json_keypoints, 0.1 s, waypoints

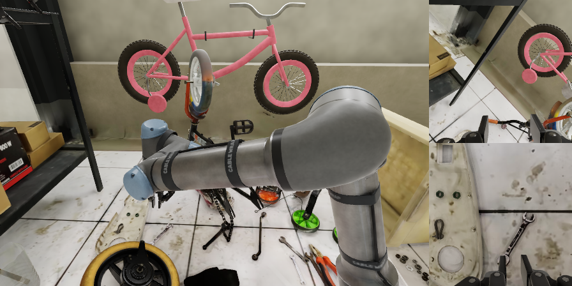R 504 93 154, 10 10 -99, -21 -97 -12, 19. L 444 283 736, 84 4 -55, 38 -76 52, 48. Camera -127 -11 705, 88 -15 -45, -17 -99 0
{"right": {"points": [492.1, 81.1, 272.9, 508.2, 112.0, 156.4, 500.0, 73.7, 151.8]}, "left": {"points": [343.8, 278.2, 801.7, 457.1, 256.7, 754.1, 431.4, 308.8, 718.4]}}

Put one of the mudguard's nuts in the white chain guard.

{"right": {"points": [453.0, 49.2, 307.1, 468.7, 80.0, 190.5, 460.6, 41.5, 185.9]}, "left": {"points": [343.7, 278.8, 802.4, 456.8, 257.4, 754.1, 430.8, 309.4, 718.4]}}
